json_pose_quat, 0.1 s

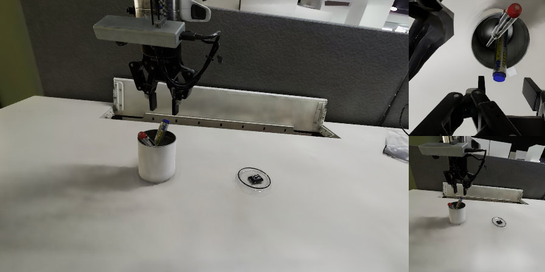R 532 280 154, 10 -4 -99, 32 95 -1, 50. Camera 100 223 311, 89 -8 -45, -4 -99 11
{"arm": {"position": [0.532, 0.280, 0.154], "rotation": [0.053, 0.162, 0.985, -0.012], "gripper": 0.050}}

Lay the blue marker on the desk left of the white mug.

{"arm": {"position": [0.530, 0.280, 0.153], "rotation": [0.054, 0.164, 0.985, -0.013]}}
